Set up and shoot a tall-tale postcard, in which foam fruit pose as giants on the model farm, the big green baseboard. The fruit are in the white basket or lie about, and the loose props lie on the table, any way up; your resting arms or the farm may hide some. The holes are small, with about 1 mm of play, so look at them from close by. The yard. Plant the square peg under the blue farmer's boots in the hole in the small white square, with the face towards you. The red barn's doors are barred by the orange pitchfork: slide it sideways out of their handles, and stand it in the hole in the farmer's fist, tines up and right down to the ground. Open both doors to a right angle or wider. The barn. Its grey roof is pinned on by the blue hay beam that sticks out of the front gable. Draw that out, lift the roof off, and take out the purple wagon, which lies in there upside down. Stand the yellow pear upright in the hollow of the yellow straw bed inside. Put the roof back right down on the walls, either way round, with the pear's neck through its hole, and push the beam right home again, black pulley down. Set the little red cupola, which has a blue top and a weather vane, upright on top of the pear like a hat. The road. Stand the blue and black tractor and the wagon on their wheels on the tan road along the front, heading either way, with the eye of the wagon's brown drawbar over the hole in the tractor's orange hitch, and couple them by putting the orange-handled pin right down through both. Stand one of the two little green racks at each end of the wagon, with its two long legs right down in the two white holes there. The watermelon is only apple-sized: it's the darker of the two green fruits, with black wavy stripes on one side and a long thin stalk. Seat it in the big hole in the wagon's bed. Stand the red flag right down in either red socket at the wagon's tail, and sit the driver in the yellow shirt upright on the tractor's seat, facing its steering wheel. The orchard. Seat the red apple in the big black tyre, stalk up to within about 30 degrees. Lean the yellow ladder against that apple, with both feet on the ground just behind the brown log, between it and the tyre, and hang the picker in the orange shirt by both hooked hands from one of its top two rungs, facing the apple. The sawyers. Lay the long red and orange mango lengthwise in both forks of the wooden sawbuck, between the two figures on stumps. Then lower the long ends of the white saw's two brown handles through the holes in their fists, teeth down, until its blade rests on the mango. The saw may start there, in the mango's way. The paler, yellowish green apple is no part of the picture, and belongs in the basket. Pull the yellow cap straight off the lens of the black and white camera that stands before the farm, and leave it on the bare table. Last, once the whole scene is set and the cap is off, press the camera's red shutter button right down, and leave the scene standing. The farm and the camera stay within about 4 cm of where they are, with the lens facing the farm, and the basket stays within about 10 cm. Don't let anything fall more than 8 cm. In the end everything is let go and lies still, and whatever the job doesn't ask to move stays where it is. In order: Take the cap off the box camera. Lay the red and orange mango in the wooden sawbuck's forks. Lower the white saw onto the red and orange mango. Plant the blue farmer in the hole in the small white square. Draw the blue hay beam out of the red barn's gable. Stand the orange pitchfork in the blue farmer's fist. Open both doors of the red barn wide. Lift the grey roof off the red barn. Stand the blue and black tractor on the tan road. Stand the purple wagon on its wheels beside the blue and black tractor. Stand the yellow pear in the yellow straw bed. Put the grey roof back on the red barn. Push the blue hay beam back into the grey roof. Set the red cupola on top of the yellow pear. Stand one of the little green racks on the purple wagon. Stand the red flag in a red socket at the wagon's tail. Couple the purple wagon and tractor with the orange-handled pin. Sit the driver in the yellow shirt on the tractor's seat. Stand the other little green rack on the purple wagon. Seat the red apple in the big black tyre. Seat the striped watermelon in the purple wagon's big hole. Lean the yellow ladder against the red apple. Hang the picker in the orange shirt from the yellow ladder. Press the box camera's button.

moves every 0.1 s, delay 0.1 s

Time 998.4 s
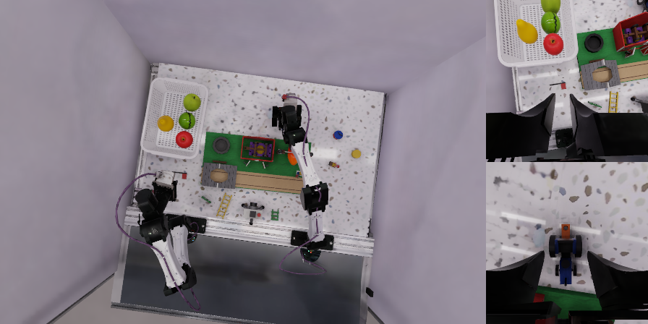C587 R551847318494579561600502507076 L432798243518564575597501476027

R499512505
R499512506
R499510505
R500508504
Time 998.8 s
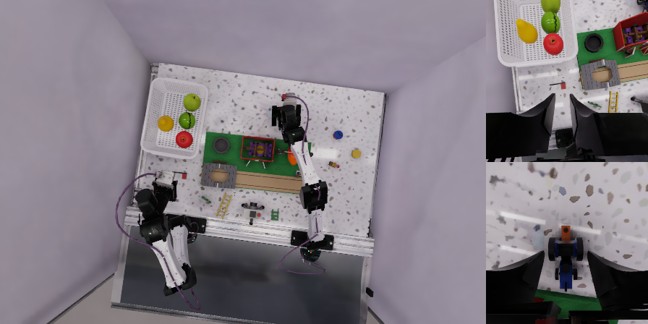C587 R550849318494579561600501507076 L432798243518564575597501476027

R500506502
R500505503
R500505502
R500505502
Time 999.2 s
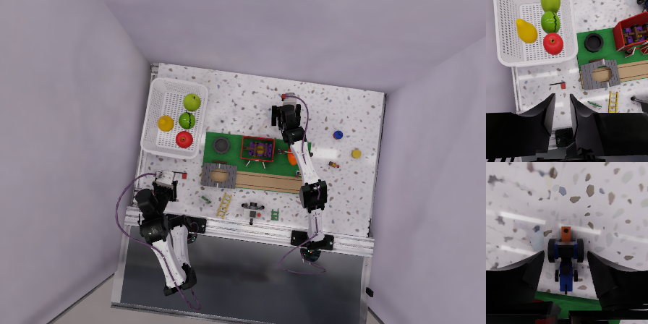C587 R550849319494579561600501507076 L432798243518564575597501476027

R500505501
R501504501
R501503500
hold
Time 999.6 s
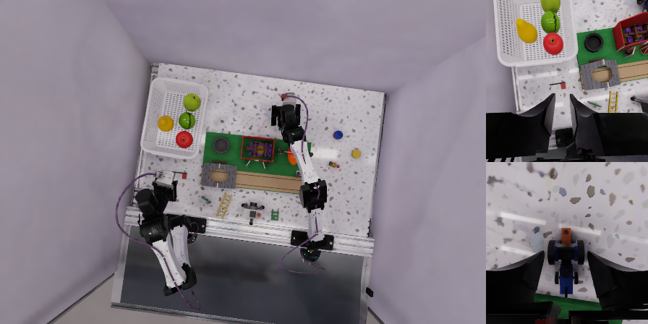C587 R550850319494579561600502507076 L432798243518564575597501476027

hold
hold
R501500499500500499469
R501500499500500499469
